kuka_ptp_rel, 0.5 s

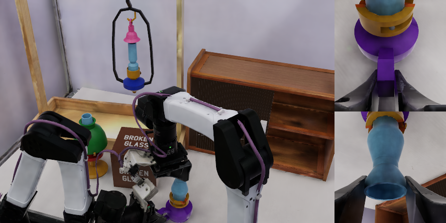R joints 54 96 85 -78 4 -75, 207 -90 165, 6 -2 -100, 77 64 3, 43. L joints -82 116 24 76 -41 -11, 158 -52 31, 76 -62 -22, -63 -78 1, 15. Camera -545 -301 884, 79 26 -55, 31 -95 0

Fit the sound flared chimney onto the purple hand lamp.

R: PTP_REL {A1 -0.59, A2 2.29, A3 2.68, A4 -0.79, A5 -0.06, A6 13.67}
R: GRIP(21.5)
L: PTP_REL {A1 0.00, A2 -0.28, A3 0.12, A4 -0.67, A5 -0.03, A6 -0.18}
L: GRIP(1.3)
